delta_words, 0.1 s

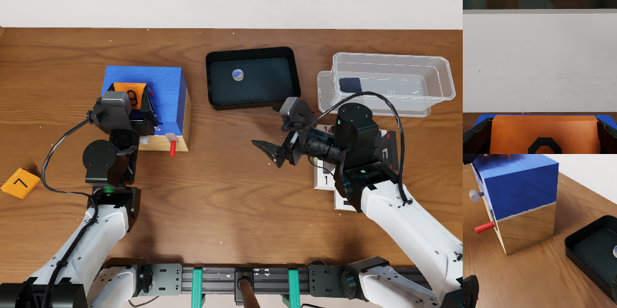R 78 581 261, -82 31 48, 50 0 86, 91. L -210 534 321, 3 -6 100, 100 0 -3, 66. Camera 786, 0 95 32, 100 0 0

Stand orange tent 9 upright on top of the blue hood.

R right 0 tipaway 0 open 1 L right 1 tipaway 0 close 2
